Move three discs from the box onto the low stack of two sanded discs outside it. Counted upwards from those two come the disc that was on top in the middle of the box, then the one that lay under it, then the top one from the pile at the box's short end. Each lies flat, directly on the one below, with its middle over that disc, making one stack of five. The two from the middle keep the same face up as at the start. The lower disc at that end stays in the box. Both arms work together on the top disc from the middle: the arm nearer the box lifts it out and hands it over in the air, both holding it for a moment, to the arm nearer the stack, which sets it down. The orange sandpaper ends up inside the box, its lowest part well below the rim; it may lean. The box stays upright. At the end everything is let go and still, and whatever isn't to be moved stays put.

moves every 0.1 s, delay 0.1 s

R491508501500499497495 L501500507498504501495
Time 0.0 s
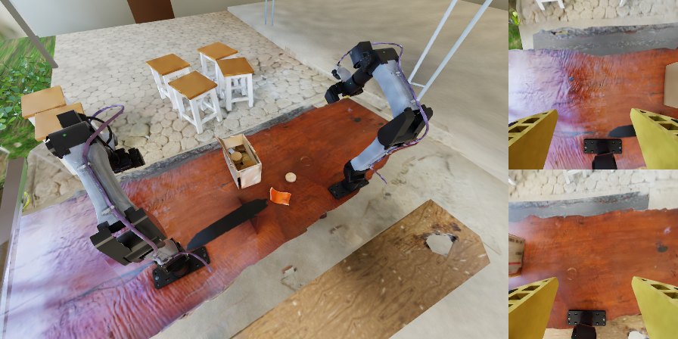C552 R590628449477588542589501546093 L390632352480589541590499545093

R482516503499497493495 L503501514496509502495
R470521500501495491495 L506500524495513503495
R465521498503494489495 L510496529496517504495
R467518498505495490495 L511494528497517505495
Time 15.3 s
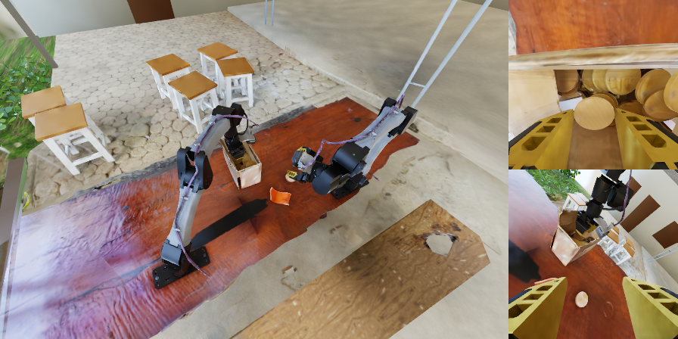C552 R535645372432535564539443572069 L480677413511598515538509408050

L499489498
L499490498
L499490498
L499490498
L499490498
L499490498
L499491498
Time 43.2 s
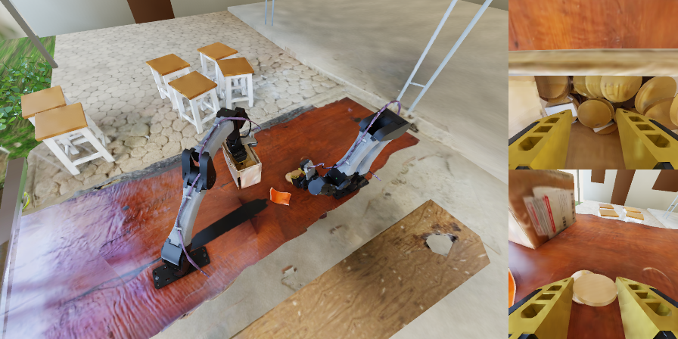C552 R548693396438534571572489568050 L481682411508599509543505410054

R481503494493493508500 L494517494494499502500
R484503494492495509500 L494516494494499502500
R487500495492496509500 L494515493494499502500
R490499496493497508500 L493515492493499502500
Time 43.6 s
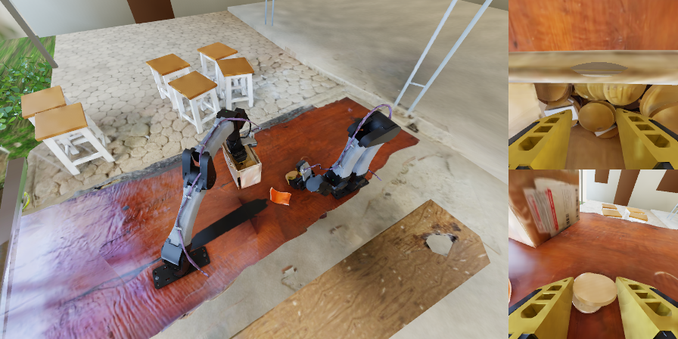C552 R544695396436533569570490570050 L481683412508599509543505410054

R492499496493497507500 L495510493495499502500
R493500497494497506500 L497505495496499501500
R494499497494498506521 L497505495496499501500
R495497497494499506521 L496505496497499501500
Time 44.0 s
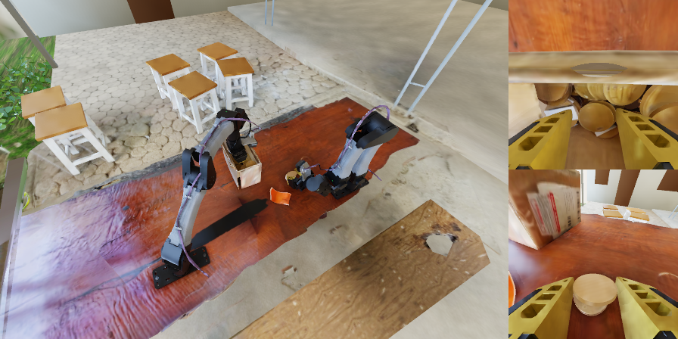C552 R544695396435533568570492571055 L481683412508599509543505410054

R495497497494499506512 L496506494496499501500
R495497497495499506500 L495506494496499501500
R495482494494500508500 L495507493496499502500
R495469491493500510500 L495507493495499502500
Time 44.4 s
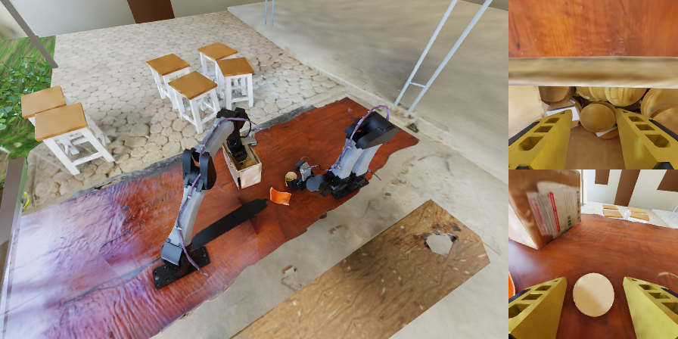C552 R544695396435533568570491571071 L482683412508599510543505410054

R494469491493501511500 L495507492495499502500
R500476488495501507500 L495506493496499502500
R508489488497501501500 L495506494496499501500
R512490486497500501500 L494506494496499502500
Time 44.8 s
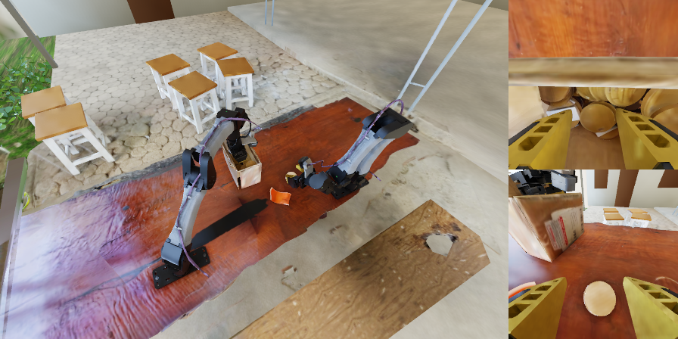C552 R543686393432530567570499571071 L482683412508599510543505410054

R510488490496501503500 L494507493496499502500
R509491493496502503500 L495507493496499502500
R508493495497502503500 L495507493495499502500
R505493494496502503500 L494506493495499502500
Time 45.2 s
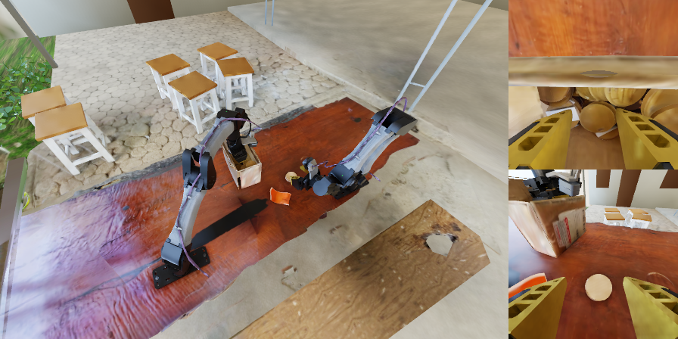C552 R547684389432531566569498572071 L482683412508599510543505410054

R502494496496502504500 L494506494496499502500
R499494497495502505500 L494506494496499502500
R499498499496502503500 L495506493496499502500
R498501499496501503500 L494506493496499502500
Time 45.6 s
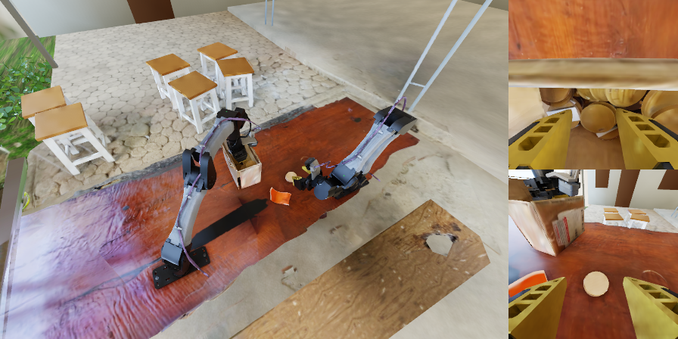C552 R549683389433531567570496571071 L482683413508599510543506410054

R498502499496500502500 L494506493496499502500
R498504498496500502500 L494507493495499502500
R498504499496500502500 L494506492495499502500
R498504499496500502500 L494506493496499502500
R498504499496500502500 L494506493496499502500
R498504499496500501500 L494506493496499502500
R498504499496500502500 L494506493495499502500
R498504499497500501500 L494506492495499502500
R498504499497500501500 L494506493496499502500
R498504499496500501500 L494506493496499502500
R498503499496500502500 L494506493496499502500
R498503499496500502500 L494506493495499502500
R498503499496500501500 L494506492495499502500
R498503499496500501500 L494506493496499502500
R498503499496500502500 L495506493496499502500
R498503498496500502500 L494506493496499502500
R498503498496500501500 L494506493495499502500
R498503499496500501500 L493506492495499502500
R498503499496500501500 L494506493496499502500
R498503498496500502500 L494506493496499502500
R498503498497500501500 L494506493495499502500
R498503499497500501500 L494506492495499502500
R498503499496500501500 L495506493496499502500
R498503499496500502500 L495506492495499502500
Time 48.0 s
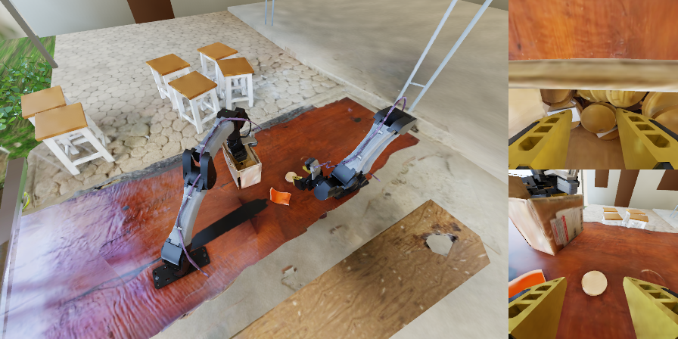C552 R550684389433531568570496571071 L482683413508599510543506410054

R498503499496500501500 L494506493495499502500
R498503499496500501500 L494506493496499502500
R498503499496500501500 L494506493495499502500
R498503498496500501500 L494507492495499502500
R498503498496500501500 L494506492495499502500
R498503498497500501500 L492500489495499502500
R498503498497500501500 L490494486495499502500
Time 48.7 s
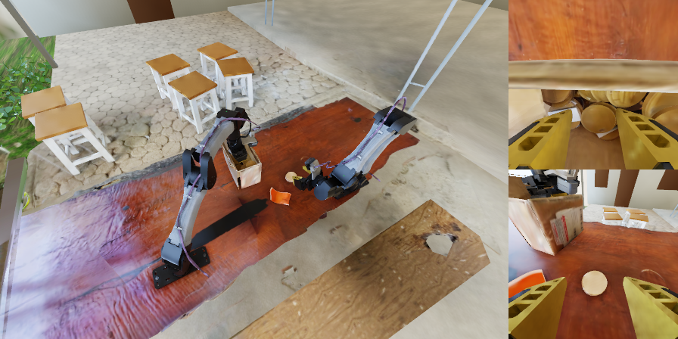C552 R550684389433531568570496571071 L482683413508599510543506410054

R498503498497500501500 L489495483493499503500
R498503499497500501500 L488496480492499503500
R498503499497500501500 L488495481492499503500
R498503499497500501500 L490495484494499502500
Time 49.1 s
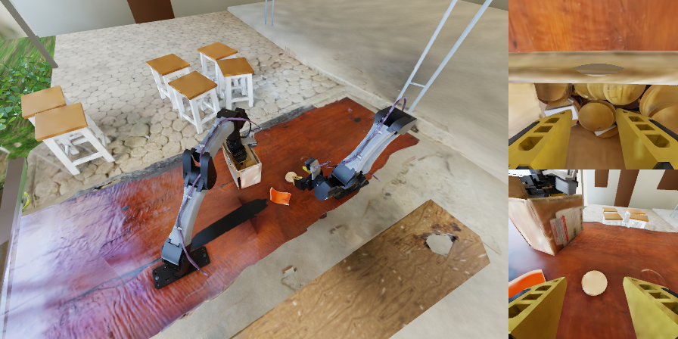C552 R550684389433531568570496571071 L481683412508599508543504410054

R498503498497500501500 L490495485494499502500
R498503498497500501500 L492497487495499502500
R498503498497500501500 L493499488495499502500
R498502498497500502500 L494500489495499502500
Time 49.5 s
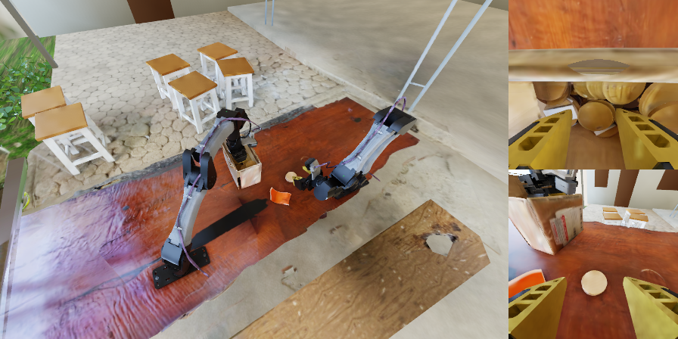C552 R550684389434531568570496571071 L481683412507599508543504410054

R498502498497500502500 L494500489495499502500
R498502498497500502500 L493500489495499502500
R498502499497500501500 L493500490495499502500
R498502498497500502500 L493500490495499502500
R498501498497500501500 L493500489495499502500
R498501498497499501500 L493500490495499502500
R498501499497500501500 L493500490495499502500
R498501498497499501500 L493500490495499502500
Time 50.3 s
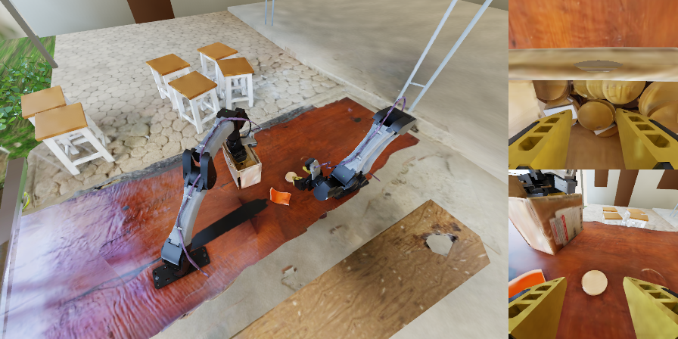C552 R550684389434531568571496571071 L481683411507599508543504410054

R498501498497499501500 L494501490495499502500
R498501498 L494501490495499502500
R498501498 L494501490495499502500
R498501498 L493501490495499502500
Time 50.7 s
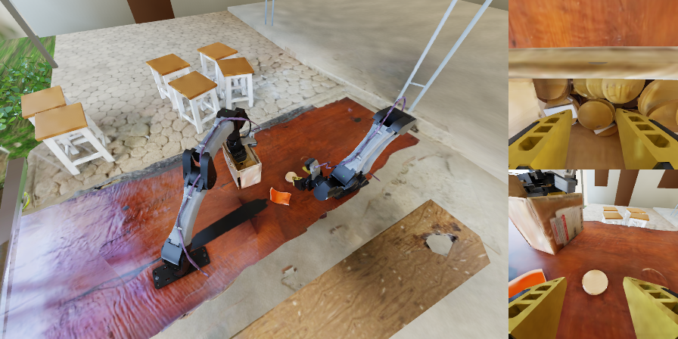C552 R549684389433532568570497571071 L481683411507599508543504410054

R499501499 L493501490495499502500
R499501498 L493501490495499502500
R499501499 L494501490496499502500
R499501499 L494501490495499502500
L494501491496499502500
L494500491496499501500
R499501499 L494501491496499501500
R499501499 L494501491496499501500
L494501491496499501500
L494501491496499501500
L494501491496499501500
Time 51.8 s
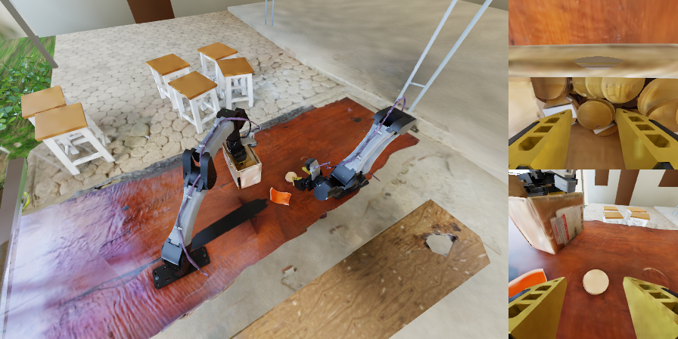C552 R549685389433532567570498571071 L481683411507599508543504410054

L495500491496500501500
L496500491496500501500
L496500491496500501500
L496500491496500501500
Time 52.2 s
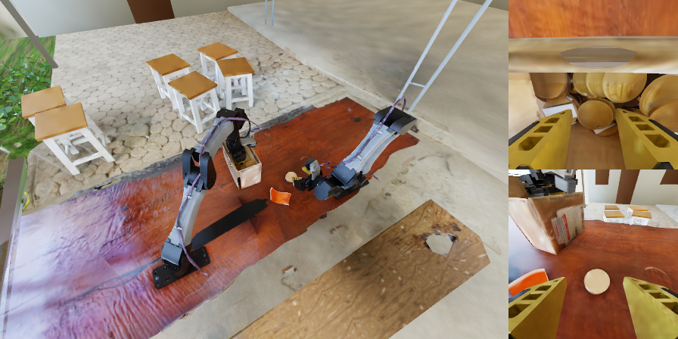C552 R549685388433533566570499572071 L481683411507599507543504410054

L496500491496500501500
L496500491496499501500
L496507490494499501500
L496512489492499501500
L496513489492499501500
L496517488491499501500
L496520487490499501500
L495523487489499501500
L495524487489499501500
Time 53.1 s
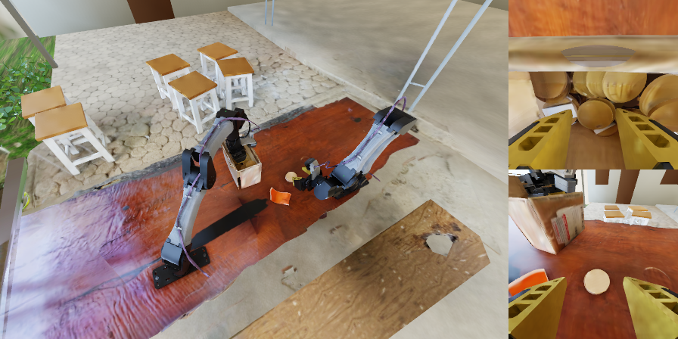C552 R549685388433533566570499571071 L481683411508599507543503410054

L495527486488499502500
L495529485487499502500
L496531485487499502500
L496531485487500502500
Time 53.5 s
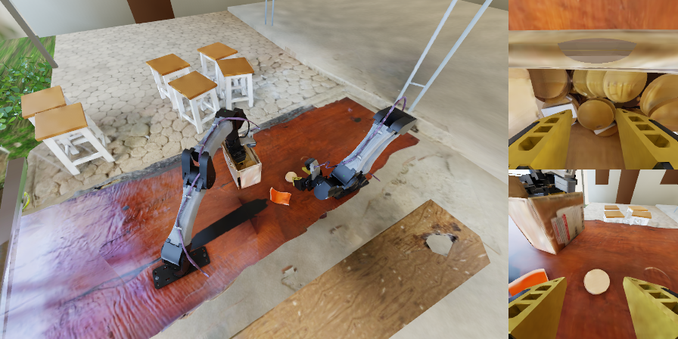C552 R549685388433533566570499571071 L480683411509599506544502410054

L496531485487500502500
L496531485488500503500
L495531485488500504500
L495531485488500504500
L495531485488500504500
L495531485488500504500
L495531485488500504500
L495531485488500504500
L495531485488499504500
L495531485488499504500
L495531485488500504500
L495531485488500504500
L495531485488500504500
L495532487488500504500
L495534490489499503500
L496535491489499503500
L496536492490499503500
L496536492490499503500
L496536492490499503500
L496536492490499503500
L496536492490499503500
L496536492490499503500
L496536492490499503500
L496536492490499503500
L496536492490499503500
L496536492490499503500
L496536492490499503500
L496536492490499503500
L496536492490499503500
L496539491489500503500
L495542491488499504500
L495542490488499504500
L496542490488499504500
L495542491488499504500
L495542491488499504495
L495542491488499504495
L495541490489500504495
L495540490489500504495
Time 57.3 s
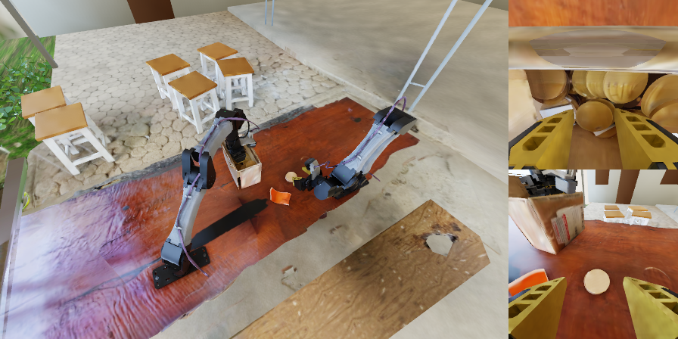C552 R549685388433533566570499571071 L480684411509599506544501410049

L495540490489499504495
L495540490489499504495
L495540490489499504509
L495540490489500504500
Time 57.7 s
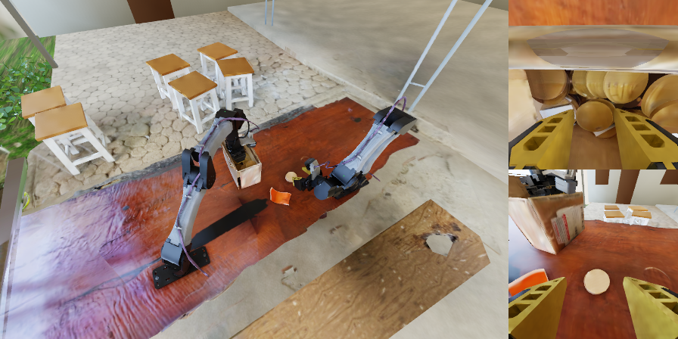C552 R549685388433533566570499571071 L480684411509599506544501410048

L495540490489500504500
L495540490489500504500
L495540490489499504500
L495540490489499504500
L495540490489499504500
L496540490489500504500
L496531491490500503500
L496522492492500503500
L497515492494500502500
L497507493496500502500
L497501493497500501500
L498494494498500501500
L497489494499500500500
L497484494501500500500
L498479495503500499500
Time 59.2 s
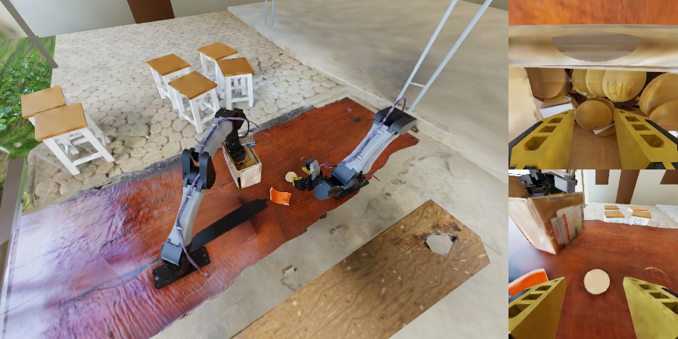C552 R549685388433533566570499571071 L480684411509599505544501410048

L498472495504500498500
L499466497506500498500
L499464498507500497500
L499471497505500498500
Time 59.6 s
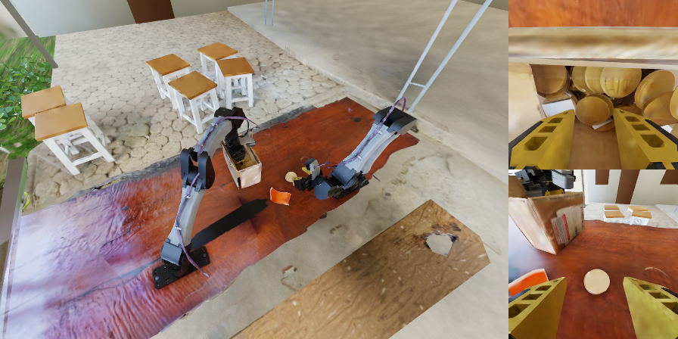C552 R549685388433533566570499571071 L480681410510599507544502410048

L499477497504500499500
L499482497503500499500
L499484497
L498484498
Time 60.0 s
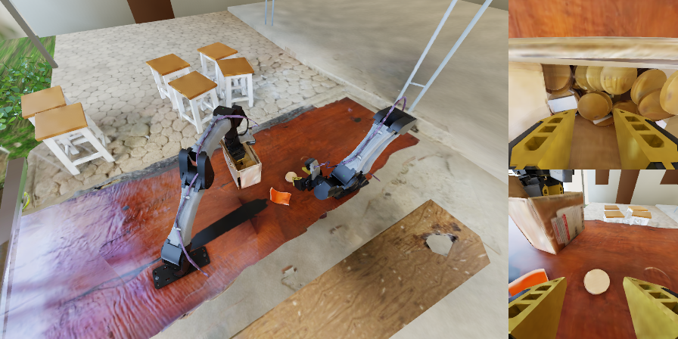C552 R549685388433533566570499571071 L480679410510599508544503410048

L498484497
L498484497
L499484497
L499483497
L499483498
L499483498
L499483498
L499483498
L498483498
L499483498
L499483498
L499483498
L499483498
L499483498
L499483498
L499484498
L499486498
L499491499
L499497499
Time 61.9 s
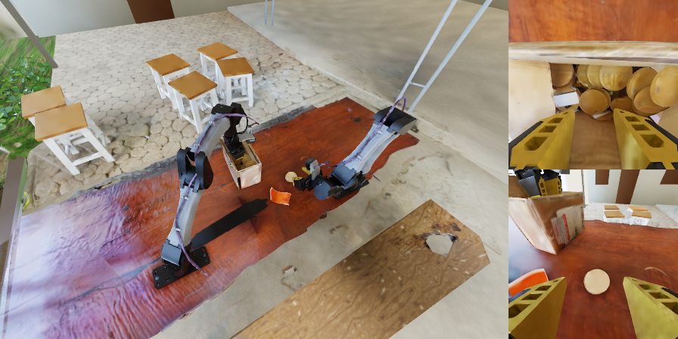C552 R549685388433533566570499571071 L480675410511599511544505410048

hold
hold
L501506503500500500508
L503511506
L503518507499500500500
